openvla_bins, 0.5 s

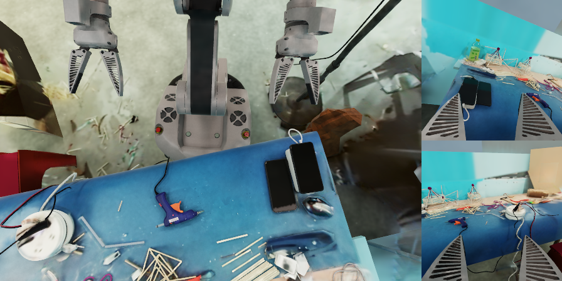R -310 -133 626, -6 98 18, -100 -7 3, 119. L 220 -106 611, -2 99 17, -95 4 -31, 119. Base. Camera 765, 0 -21 -98

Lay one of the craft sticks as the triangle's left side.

128 128 128 128 128 128 253 128 128 128 128 128 128 253 148 126 124
